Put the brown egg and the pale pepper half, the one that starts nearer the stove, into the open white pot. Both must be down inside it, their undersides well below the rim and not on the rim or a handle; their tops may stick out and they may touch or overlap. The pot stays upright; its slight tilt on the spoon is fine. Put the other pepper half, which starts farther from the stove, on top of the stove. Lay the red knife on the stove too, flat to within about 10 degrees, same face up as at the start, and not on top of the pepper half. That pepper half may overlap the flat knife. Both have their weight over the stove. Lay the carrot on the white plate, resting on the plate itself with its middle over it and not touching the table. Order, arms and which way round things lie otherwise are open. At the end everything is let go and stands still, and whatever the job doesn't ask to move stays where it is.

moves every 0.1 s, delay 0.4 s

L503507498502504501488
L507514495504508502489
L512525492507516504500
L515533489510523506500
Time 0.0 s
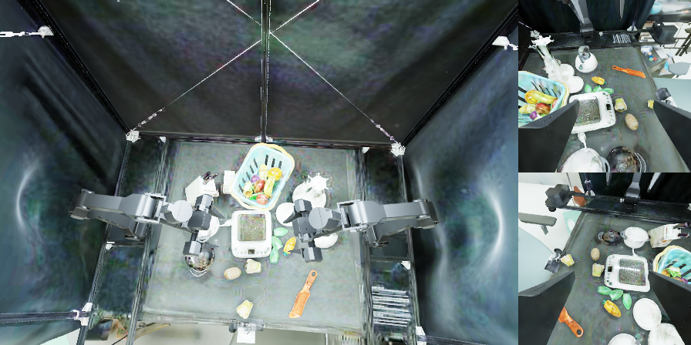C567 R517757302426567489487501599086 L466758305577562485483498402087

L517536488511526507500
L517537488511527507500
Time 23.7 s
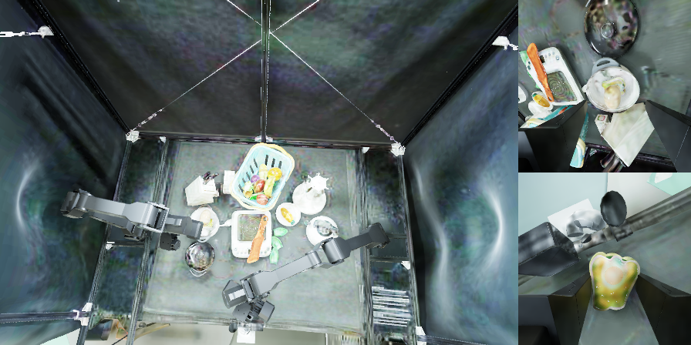C567 R482828249479591464413499550042 L433797318531594513408526529069

R495495558500505500490
R495497557500504500490
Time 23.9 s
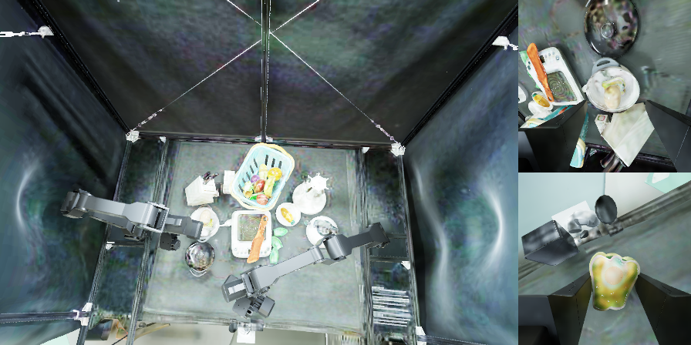C567 R482822254478591465414499551042 L433797318531594513408526529069

R495498558500504500490
R495497557500504500490
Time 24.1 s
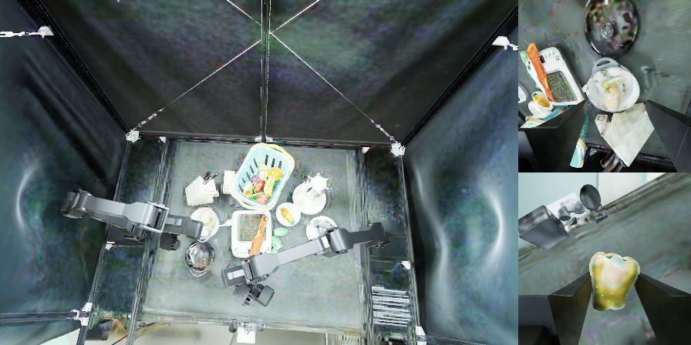C567 R481819265477591465416499554042 L433797318531594513408526529069

R495497557501504501490
R495498549500504500490
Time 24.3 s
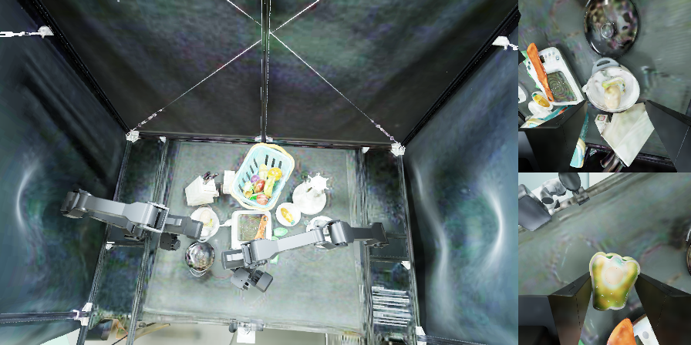C567 R480818280476591466418500557042 L433797318531594513408526529069

R496497542500504500490
R497497529
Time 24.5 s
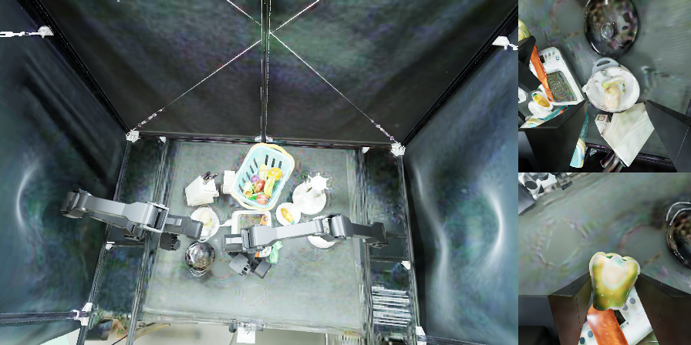C567 R479818289475591467419500559042 L433797318531594513408526529069

R498499521
R498500509
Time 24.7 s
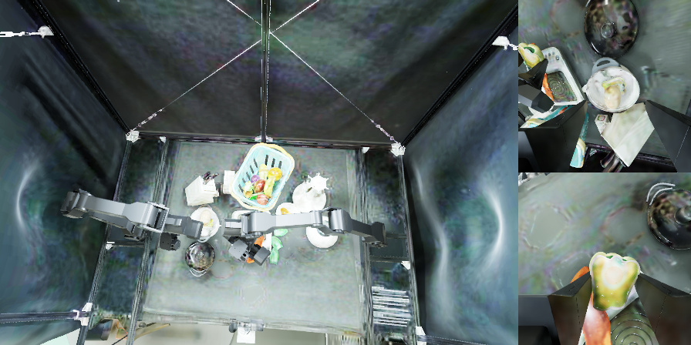C567 R478818300474591468421499561042 L433797318531594513408526529069

R499500502
hold
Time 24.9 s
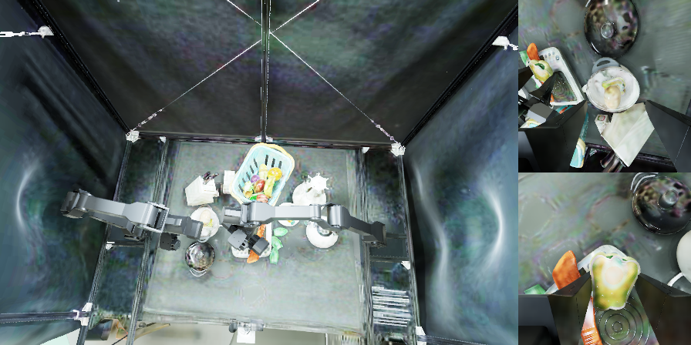C567 R477817309473591469423500564042 L433797318531594513408526529069

hold
hold
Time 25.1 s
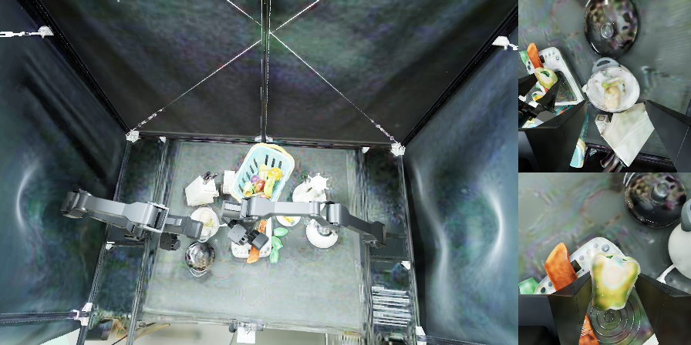C567 R477817312473591468423500564042 L433797318531594513408526529069

hold
hold
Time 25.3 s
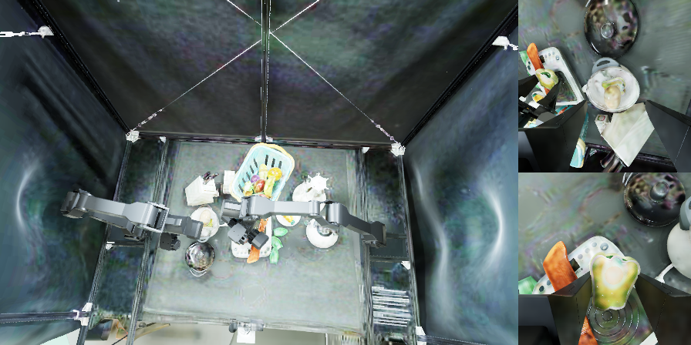C567 R477817311473591468423499563042 L433797318531594513408526529069

R500504500
R499507499
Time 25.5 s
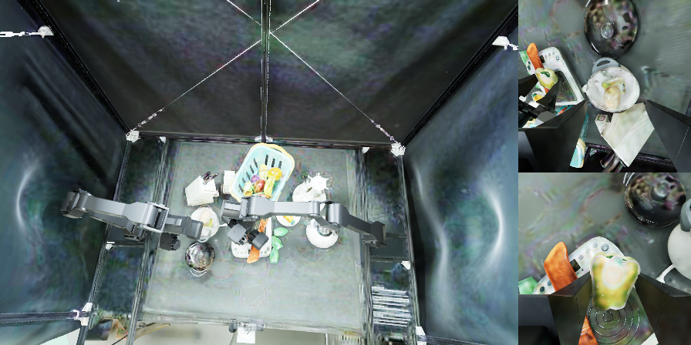C567 R477817311473591468423499563042 L433797318531594513408526529069

R499511498
R499512497
R499511498
R498508498
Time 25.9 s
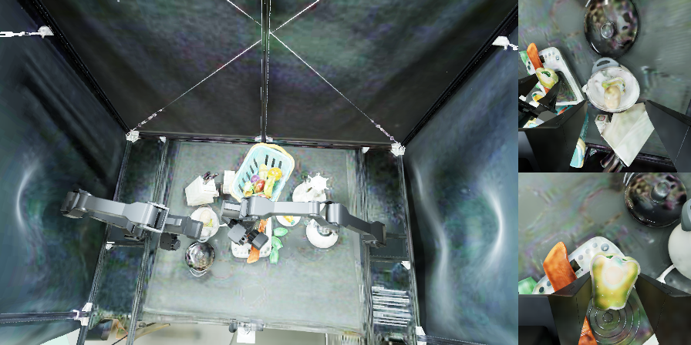C567 R477818311473591468423499563042 L433797318531594513408526529069

R500505500500501500524
R500503500500501500524
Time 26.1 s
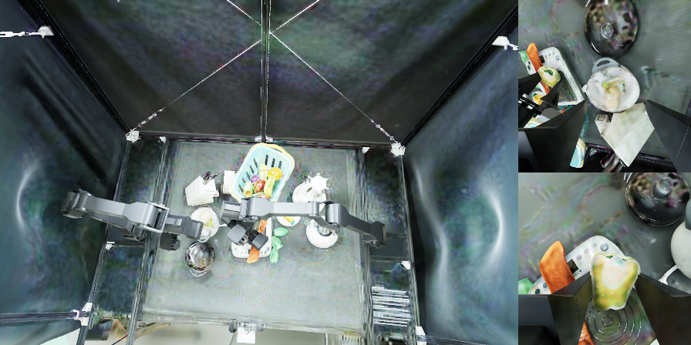C567 R477820311473591468423499563042 L433797318531594513408526529069

R500501500500500500518
hold
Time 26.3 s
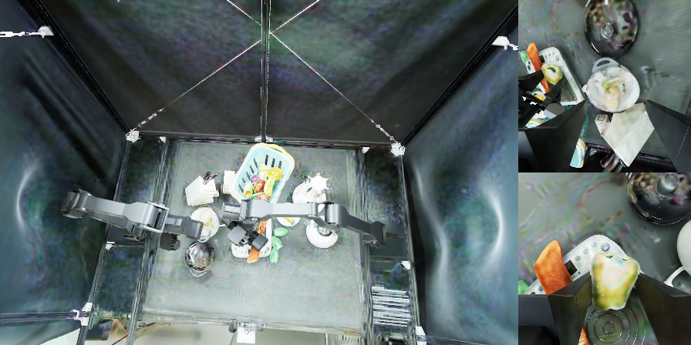C567 R476822310473591468423499563042 L433797318531594513408526529069

R501492501
R503484502
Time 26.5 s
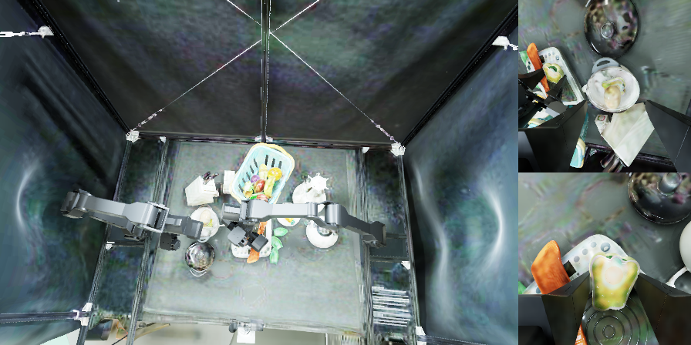C567 R477823310473591468423500564057 L433797318531594513408526529069

R507470503500500502505
R510459505500500504505
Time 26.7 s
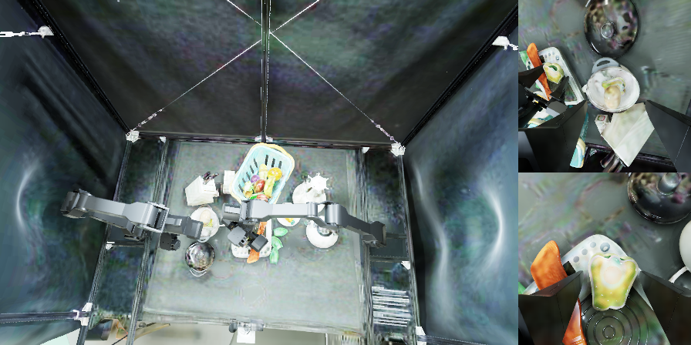C567 R476823310473591468423499564065 L433797318531594513408526529069

R516458501500500505500
R520461496500500505500
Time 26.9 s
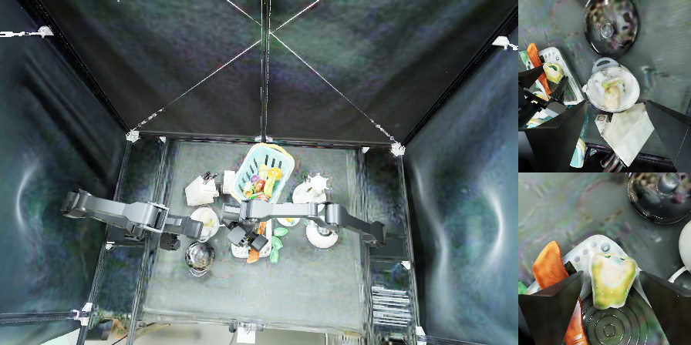C567 R477821310474591468423500564065 L433797318531594513408526529069

R518472493500499504500
R514482493500499503500
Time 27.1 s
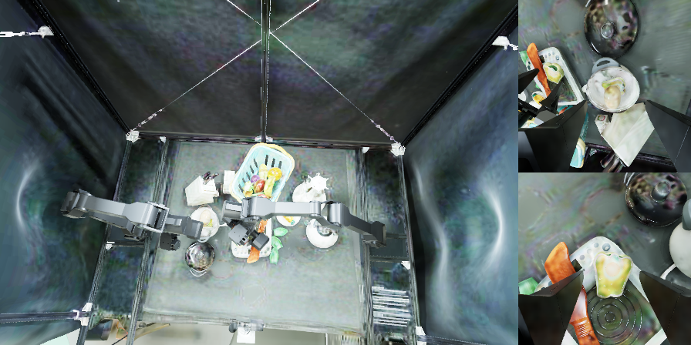C567 R479813311471590468423498564069 L433797318531594513408526529069

R508493497
R503499499
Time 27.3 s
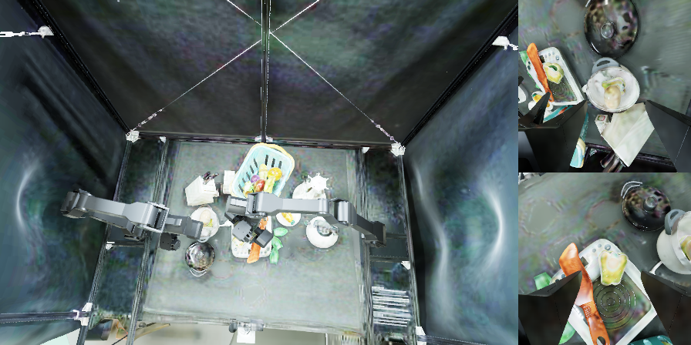C567 R482804311468589469423495564069 L433797318531594513408526529069

hold
hold
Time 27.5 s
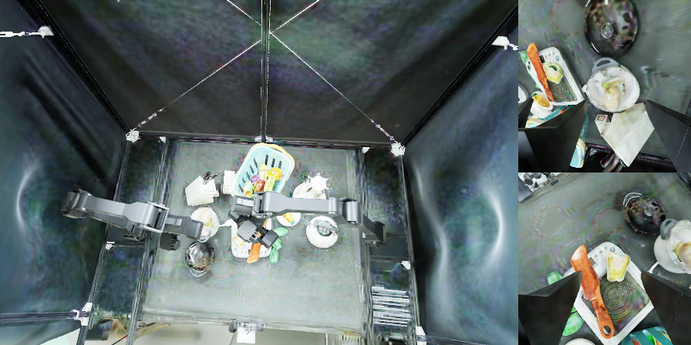C567 R485800309466589468423493563069 L433797318531594513408526529069

hold
hold
